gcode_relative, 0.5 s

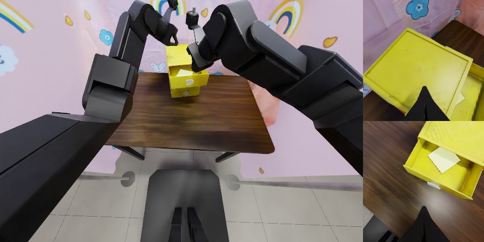R 571 -21 291, 44 30 -84, 57 -82 1, 0. L 769 49 288, 49 -57 -66, -76 -66 0, 0. Base. Camera 220 24 512, 50 0 -86, 0 -100 0

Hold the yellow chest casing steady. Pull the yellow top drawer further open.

M100 (base) 25.0 1.9 0.2
